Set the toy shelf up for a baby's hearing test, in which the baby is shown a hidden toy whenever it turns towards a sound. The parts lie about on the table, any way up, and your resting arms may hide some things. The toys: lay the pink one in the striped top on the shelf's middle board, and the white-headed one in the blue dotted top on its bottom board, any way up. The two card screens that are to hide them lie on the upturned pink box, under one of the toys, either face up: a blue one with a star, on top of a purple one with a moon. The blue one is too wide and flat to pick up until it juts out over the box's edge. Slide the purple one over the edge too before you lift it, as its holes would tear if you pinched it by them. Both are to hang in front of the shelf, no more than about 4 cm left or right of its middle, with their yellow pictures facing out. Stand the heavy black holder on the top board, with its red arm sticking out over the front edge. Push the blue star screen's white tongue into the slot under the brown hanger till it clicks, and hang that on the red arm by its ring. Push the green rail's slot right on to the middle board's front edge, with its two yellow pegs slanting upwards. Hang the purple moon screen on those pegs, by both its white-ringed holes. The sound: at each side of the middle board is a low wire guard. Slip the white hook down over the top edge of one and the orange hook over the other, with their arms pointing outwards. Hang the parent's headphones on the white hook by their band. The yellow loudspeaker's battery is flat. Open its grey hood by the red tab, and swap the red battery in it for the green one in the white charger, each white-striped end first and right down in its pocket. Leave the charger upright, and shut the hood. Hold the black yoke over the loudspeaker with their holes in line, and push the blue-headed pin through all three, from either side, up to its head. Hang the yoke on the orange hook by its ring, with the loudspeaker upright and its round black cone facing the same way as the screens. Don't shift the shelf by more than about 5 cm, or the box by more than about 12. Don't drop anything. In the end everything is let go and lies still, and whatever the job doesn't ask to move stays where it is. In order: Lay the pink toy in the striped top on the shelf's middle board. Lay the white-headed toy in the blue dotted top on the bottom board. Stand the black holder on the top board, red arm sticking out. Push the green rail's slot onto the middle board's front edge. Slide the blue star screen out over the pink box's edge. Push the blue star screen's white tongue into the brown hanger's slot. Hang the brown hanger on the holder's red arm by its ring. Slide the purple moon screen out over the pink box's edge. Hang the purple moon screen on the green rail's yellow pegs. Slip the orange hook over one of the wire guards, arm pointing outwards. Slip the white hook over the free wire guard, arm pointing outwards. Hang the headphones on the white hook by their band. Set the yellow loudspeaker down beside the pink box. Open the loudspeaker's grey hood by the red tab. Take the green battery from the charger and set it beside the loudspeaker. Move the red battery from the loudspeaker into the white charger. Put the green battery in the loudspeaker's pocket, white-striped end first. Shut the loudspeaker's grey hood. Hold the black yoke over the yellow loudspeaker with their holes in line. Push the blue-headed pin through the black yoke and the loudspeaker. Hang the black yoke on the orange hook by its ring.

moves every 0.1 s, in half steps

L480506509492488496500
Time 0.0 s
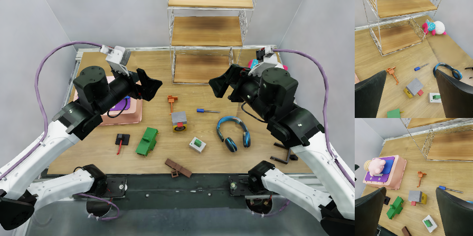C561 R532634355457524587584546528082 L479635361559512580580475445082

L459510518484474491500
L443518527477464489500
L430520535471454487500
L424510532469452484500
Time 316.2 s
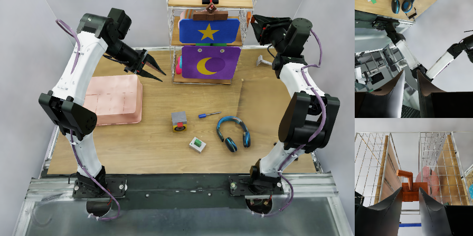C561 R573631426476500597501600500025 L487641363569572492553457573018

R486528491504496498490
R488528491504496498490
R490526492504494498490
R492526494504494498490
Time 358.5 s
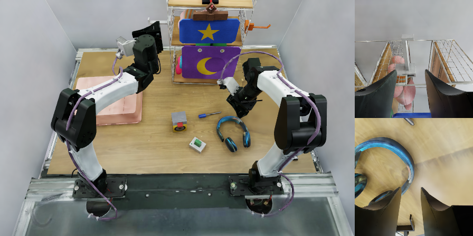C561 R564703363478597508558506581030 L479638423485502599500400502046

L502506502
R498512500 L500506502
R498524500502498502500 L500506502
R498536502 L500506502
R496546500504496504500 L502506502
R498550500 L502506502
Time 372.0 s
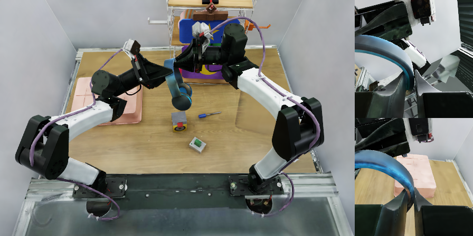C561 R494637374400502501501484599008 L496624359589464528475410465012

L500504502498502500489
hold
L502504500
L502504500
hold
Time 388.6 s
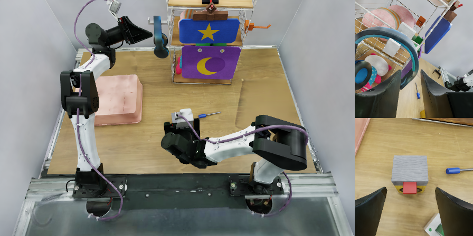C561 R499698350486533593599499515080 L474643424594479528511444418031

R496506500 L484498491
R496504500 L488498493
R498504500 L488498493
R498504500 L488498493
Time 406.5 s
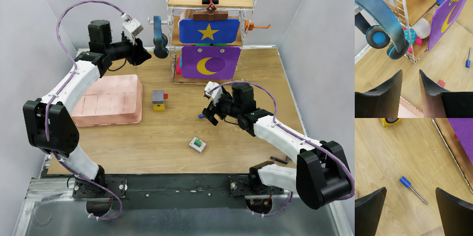C561 R530691364437554556551475582081 L473652405574530561562507422026

R601530451478520457500 L511564471512490535500
R601526451476518457500 L511564473512488535500
R599518451476518457500 L511564473512488535500
R598506453478514459500 L513560473512488535500
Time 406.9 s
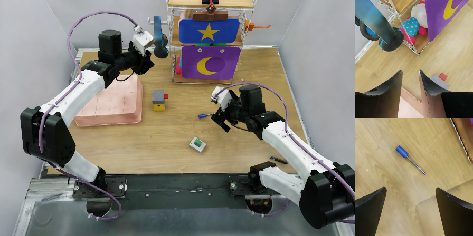C561 R542693357450567556554473580081 L475657400566536566564519426026

R598502453478512459500 L513556475514488535500
R599506451476512459500 L513556477516488533500
R597508447474508459500 L513556477516488533500
R597510445472506461500 L515552479518488533500
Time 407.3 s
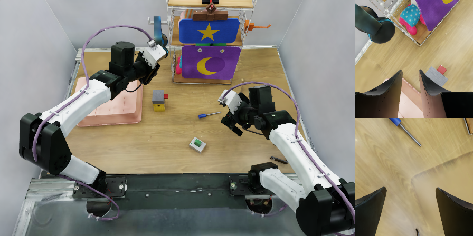C561 R556692350468579552555471578081 L478664393554543572563536431026

R599508445470504462500 L515546483518486533500
R597512445466502464500 L517546483520486533500
R593516442464498468500 L515548485519486531500
R591522440461494470500 L515552485518486533500
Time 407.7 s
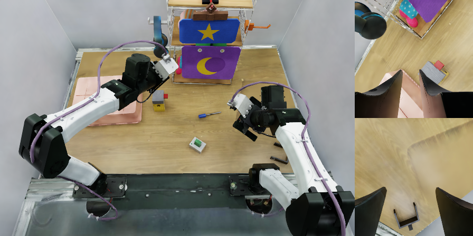C561 R570693343482588543555473579081 L482669388544546577559550437026

R566520453467492476500 L508542492515488523500
R564520453467490478500 L510544492515488525500
R566516455467488478500 L512554493515488527500
R583518450463490478500 L517566485514488533500
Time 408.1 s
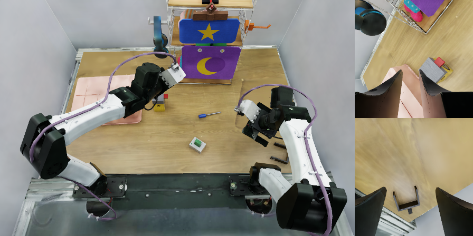C561 R580696337490594531552478582081 L484671384534544583556561445026

R564514461469492482500 L517564489509492526500
R562518459469488484500 L515564489509490528500
R564522457469486486500 L510556490511488529500
R578528452465486486500 L515554485515486531500
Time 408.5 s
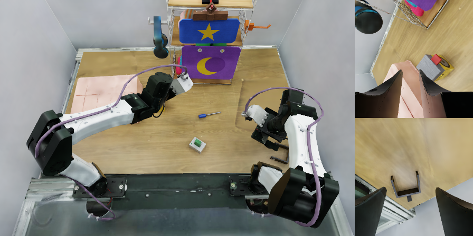C561 R590698331496598520551484585081 L486674382525543587550571451026

R560522461468488490500 L515554487511492525500
R556528461468484492500 L511556487511490527500
R558532459466482494500 L507554488513488527500
R573540449462484494500 L513554485515486531500
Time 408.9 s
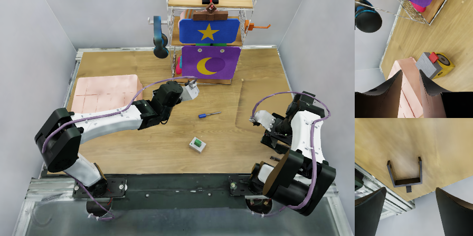C561 R598701327500599511548490587081 L488676379518540590545578456026

R554534459468486496500 L521562477516484537500
R531522475478486497500 L523564473520482543500
R513510489488486497500 L517564477524478547500
R504510490490490500500 L513556481526476547500
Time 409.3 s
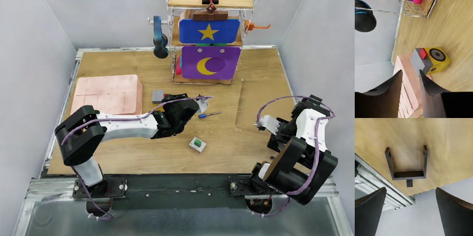C561 R605704323502600502545497589081 L493685374504534594528590466026

R502510490490494502500 L511546487528474547500
R501510488490496502500 L510536490530474546500
R499510488490496504500 L510546496528476541500
R498508490492498504500 L508558500524478539500
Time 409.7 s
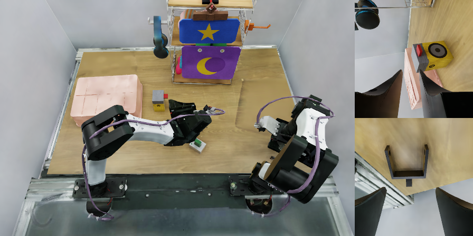C561 R606704323502600500543499590081 L495691372489522597509597479026

R496506492494500504500 L504550502519484529500
R498502496 L495538518513488517500
R498500496 L491522526510494506500
R498500496 L488518533506496500500
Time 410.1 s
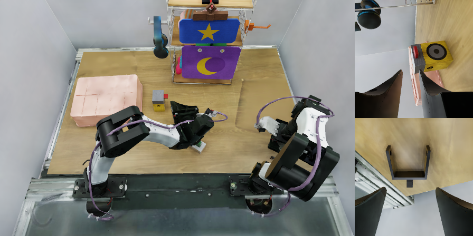C561 R606705323502600498542501591081 L496694374484515598502599485026

R498500496 L482530533
L478540531500496506500
L483546525498500508500
L487550521496502508500
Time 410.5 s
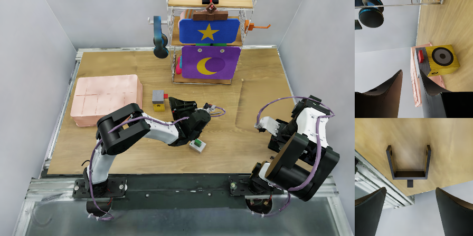C561 R606705322502600498542501591081 L494693378481512597504599488026

L487550521496504508500
L487552521494504508500
L487552519494504508500
L489552511494504510500
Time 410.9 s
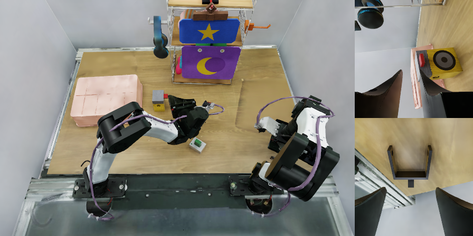C561 R605705322501600498542502591081 L493693380480512597505599489026

L492550508494504510500
L492550504494504510500
L492550504494504508500
L492550504494504508500
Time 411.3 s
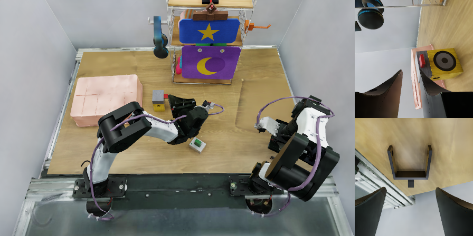C561 R605705322501600498542502591081 L493693381481511597504599489026

L492550504492504508500
L492546502492504508500
L492530502494502506500
L498512500
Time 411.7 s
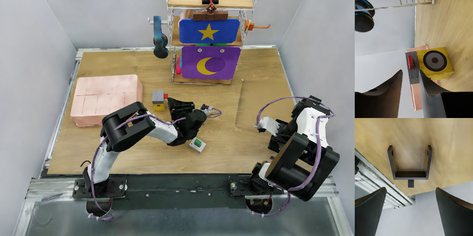C561 R605705322501600498542502591081 L492699381482514597500599486026

hold
hold
hold
L496500506504500500500
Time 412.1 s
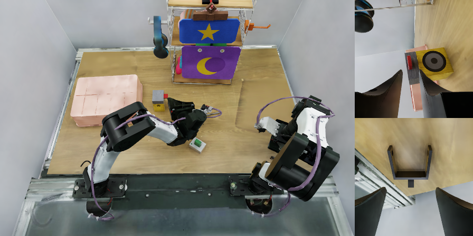C561 R605705322501600498542502591081 L492699381482514597501599486026

L493500512508500500500
L489500517512500503500
L487500519514500503500
L489494521516500503500
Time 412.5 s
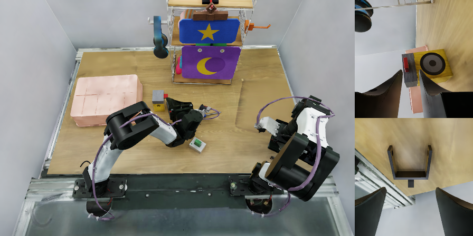C561 R605705322501600498542502591081 L490702383481511598499599489026

L493486522518500499500
L495482520518500499500
L493482520516500499500
L495480514514502499500
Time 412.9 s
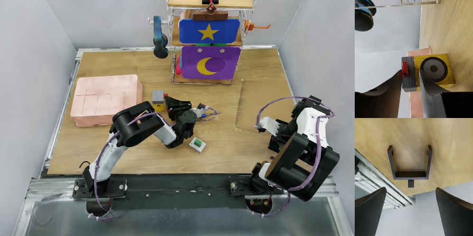C561 R605705322501600498543502590081 L489702386481505598498600494026

L495482516514502499500
L495482516514502499500
L497486514512502501500
L500486510510502500500
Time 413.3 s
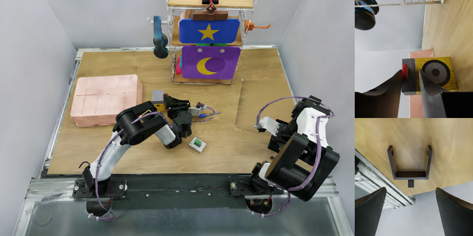C561 R605705322501600498543502590081 L487702388481500598497600499026

L502484506508502498500
L504482504506500496500
L504486504
L504488504
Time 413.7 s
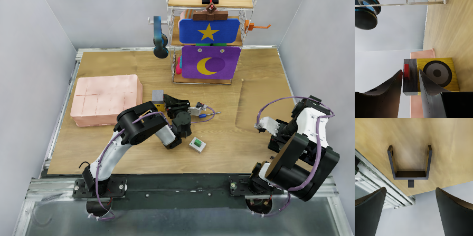C561 R605705322501600498543502590081 L487701388481499598497600501026

L504488504
L504490504
L504492504
L504494504
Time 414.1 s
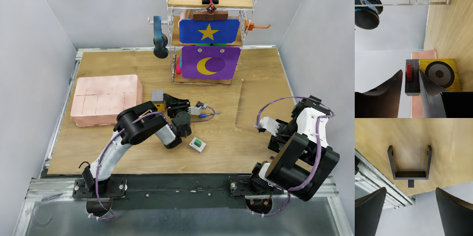C561 R605705322501600498543502590081 L487700388481498598498600502026

L504496502
hold
hold
hold
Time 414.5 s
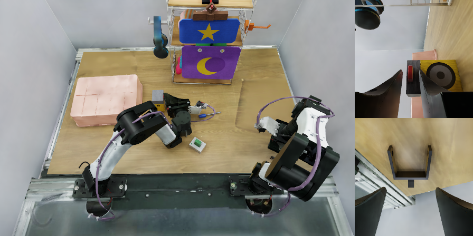C561 R605705322501600498543502590081 L487700388481497598498600502026

L502500500500502500474
L502500500500502500474
L502500500500502500484
L502500500500500500494
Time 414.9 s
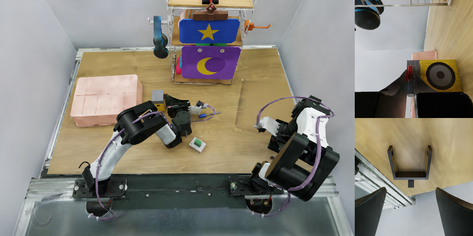C561 R605705322501600498543502590081 L487700388481497598498600502007

L500500500500500500494
L502500500500500500494
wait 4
L496484498501502484494
L490468498502502466494
L486462497500502452494
L482460495501502442494
L476466497501502440494
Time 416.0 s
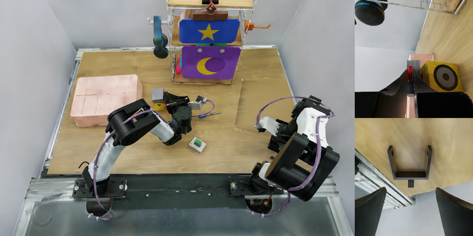C561 R605705322501600498543502590081 L488694389482500598519598504007

L470476497499500444494
L464486494497500446494
L464488494495500444494
L464486492497500442494
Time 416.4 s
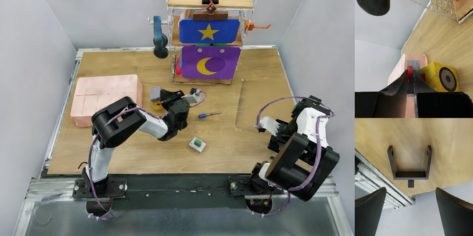C561 R605705322501600498543502590081 L484690389483505598545589504007

L464486492497500442494
L462490490497500442494
L460492490497500442494
L460494490497500442494
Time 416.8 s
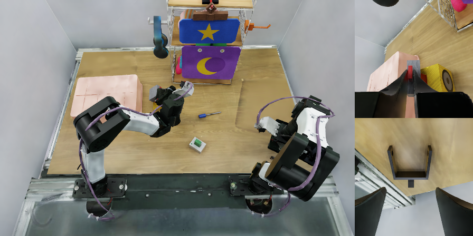C561 R605705322501600498543502590081 L481688389485509598565576503007

L460494490497500442494
L461496488497500442494
L459498488497500442494
L459500488499500440494
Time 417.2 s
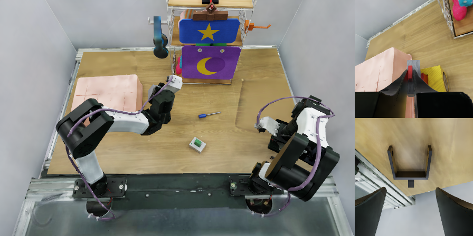C561 R605705322501600498543502590081 L475686389489514598585553502007

L461502488499502440494
L461502488499502440494
L465502488499502440494
L467502488501502438494
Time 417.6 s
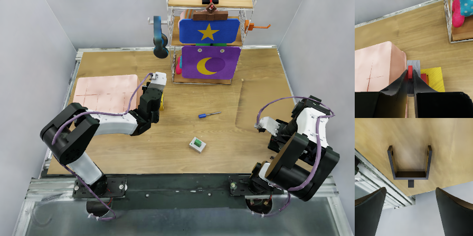C561 R605705322501600498543502590081 L469686389493517598596528502007

L467504488501502438494
L467508488501502438494
L468508490501502438494
L470510491501502442494
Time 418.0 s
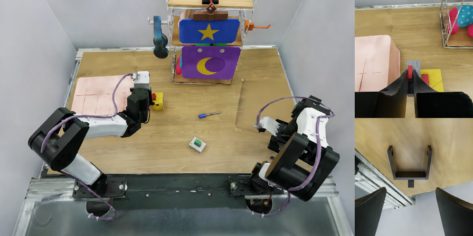C561 R605705322501600498543502590081 L464687389498519598600500502007

L474512491501502448494
L479512489500500454494
L483512489502500458494
L483512487502500460494
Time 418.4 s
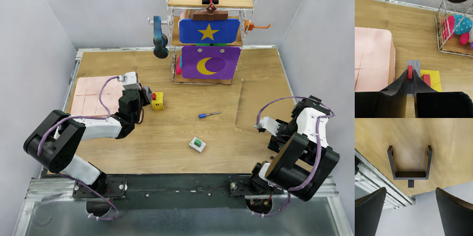C561 R605705322501600498543502590081 L461688389501519598598479503007

L481512487502502462494
L485512487502502468494
L489508487501502478494
L495506488501502486494
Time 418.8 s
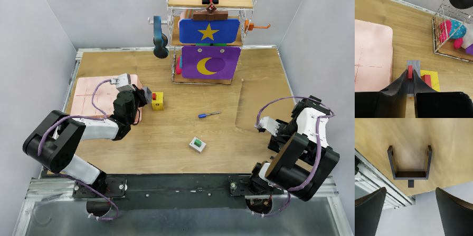C561 R605705322501600498543502590081 L459689389504518598594466503007

L497504488500500492494
L497504488500500494494
L495502488
L495502488
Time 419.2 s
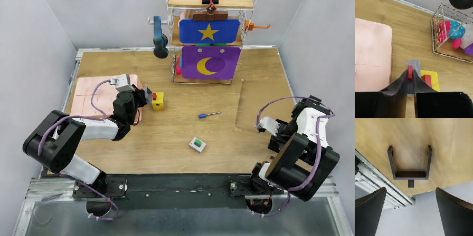C561 R605705322501600498543502590081 L459690389504518598593464502007

L494502490
L496502492
L496500496
hold
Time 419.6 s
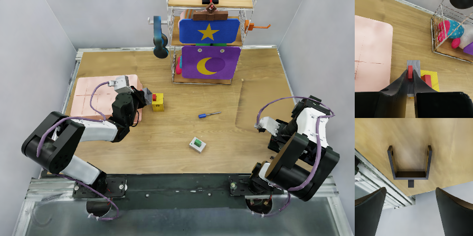C561 R605705322501600498543502590081 L459690388505518598593463502007

hold
L498500500500500502534
L500500500500500502534
L500500500500500502530
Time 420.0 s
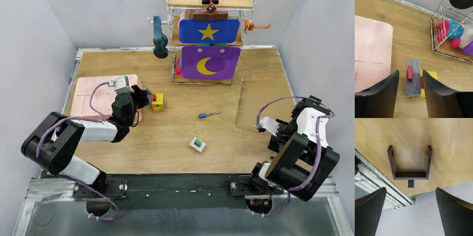C561 R605705322501600498543502590081 L459690388505517598593463502039

hold
hold
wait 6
L499484476488502501500
L498468452474502501500
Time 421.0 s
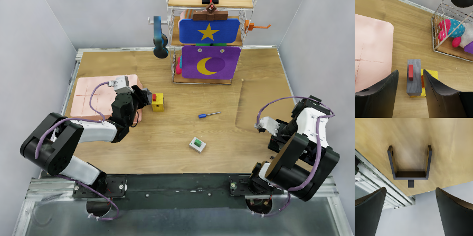C561 R605705322501600498543502590081 L458689386505520598593464503040

L513466429468506506500
L534476422466510508500
L539512432463512514500
L539542432459512520500
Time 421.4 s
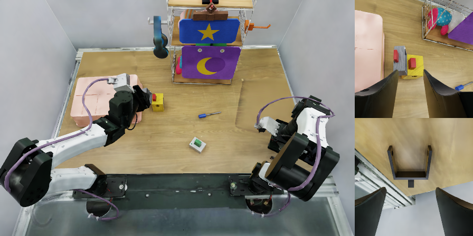C561 R605705322501600498543502590081 L464682376513530595594466498040

L539542434463510524500
L547520436469512521500
L559508439473514519506
L557508443473512521506
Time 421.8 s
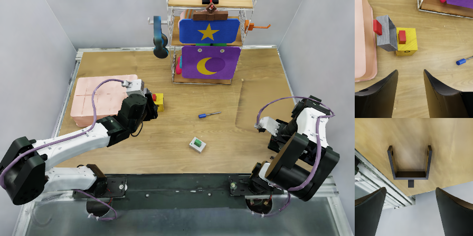C561 R605705322501600498543502590081 L473686365519546587597476492044

L551514448475510521505
L553516448473512525500
L553514446473512525500
L546504454477510521500
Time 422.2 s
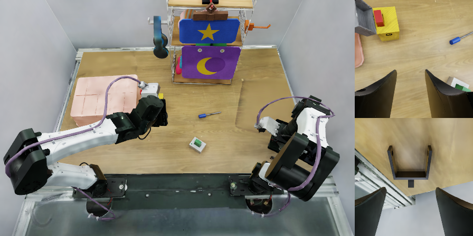C561 R605705322501600498543502590081 L484688357523558578597484483046

L552500454477514521500
L554504453475516525500
L548504460477512521500
L556506455475518523500
